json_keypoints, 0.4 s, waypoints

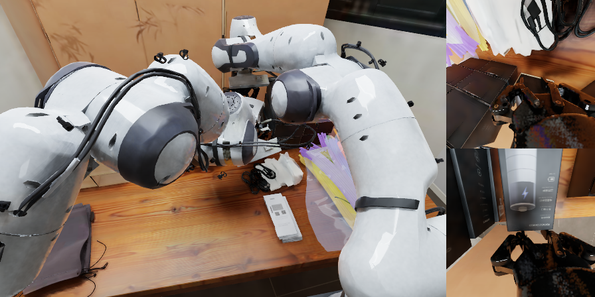R 773 -222 38, -4 0 -100, 2 100 0, 49. L 570 -232 33, 40 -37 -84, 2 92 -40, 51. Camera -117 6 720, 70 -12 -70, -17 -99 0
{"right": {"points": [778.5, -221.3, 157.7, 772.4, -256.2, 38.0, 773.9, -186.9, 37.8]}, "left": {"points": [521.9, -187.4, 133.0, 570.6, -200.1, 18.5, 569.3, -264.7, 46.9]}}

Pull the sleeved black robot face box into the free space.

{"right": {"points": [769.3, -211.0, 191.2, 760.2, -245.5, 71.4, 762.0, -175.7, 71.5]}, "left": {"points": [523.8, -175.1, 168.6, 573.9, -187.9, 54.8, 572.5, -252.2, 83.1]}}
